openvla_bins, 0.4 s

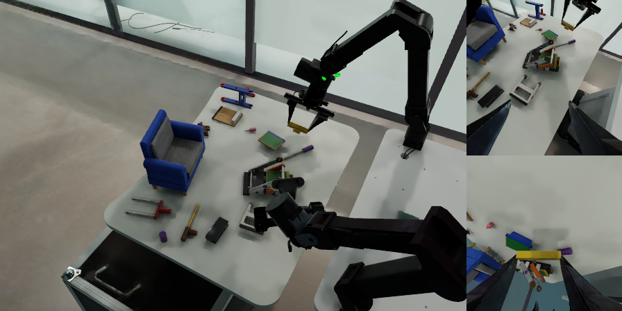R 216 -100 1373, -33 79 52, 92 38 1, 69. L 130 142 1069, -7 -14 99, 99 -8 6, 93. Camera 1024, 0 -66 -75

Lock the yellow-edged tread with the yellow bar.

126 140 113 164 87 108 75 128 128 128 128 128 128 255
